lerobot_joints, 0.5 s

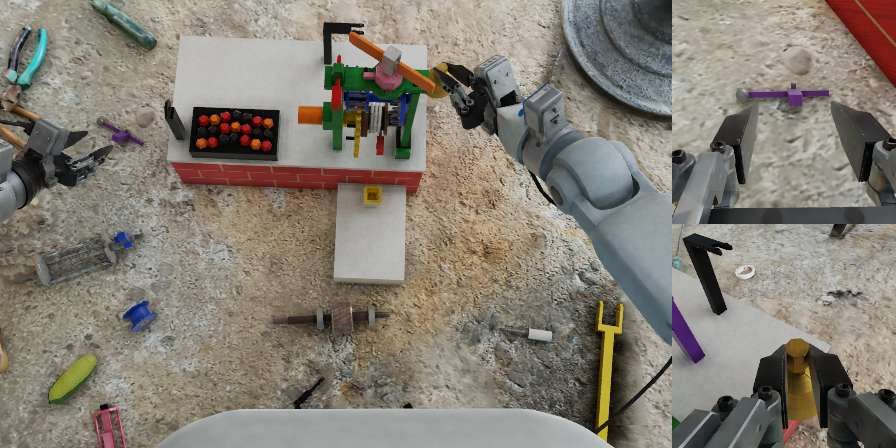R joints -42 50 -16 77 40 -5 -11, 602 -145 201, 72 52 -46, 58 -81 0, 14. L joints 17 -38 74 -49 -80 -16 22, 544 390 74, 62 -38 -69, -50 -87 4, 49. Camera 104 12 1201, 26 0 -97, -1 -100 0
{"right_j1.pos": -42.0, "right_j2.pos": 50.1, "right_j3.pos": -16.2, "right_j4.pos": 76.6, "right_j5.pos": 39.7, "right_j6.pos": -5.1, "right_j7.pos": -10.9, "right_grip.pos": 14, "left_j1.pos": 16.7, "left_j2.pos": -37.9, "left_j3.pos": 73.7, "left_j4.pos": -48.8, "left_j5.pos": -80.4, "left_j6.pos": -15.6, "left_j7.pos": 22.5, "left_grip.pos": 48}

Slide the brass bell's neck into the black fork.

{"right_j1.pos": -29.5, "right_j2.pos": 54.1, "right_j3.pos": -19.9, "right_j4.pos": 67.2, "right_j5.pos": 34.3, "right_j6.pos": -7.2, "right_j7.pos": -29.5, "right_grip.pos": 0, "left_j1.pos": 16.7, "left_j2.pos": -37.9, "left_j3.pos": 73.7, "left_j4.pos": -48.8, "left_j5.pos": -80.4, "left_j6.pos": -15.6, "left_j7.pos": 22.5, "left_grip.pos": 49}
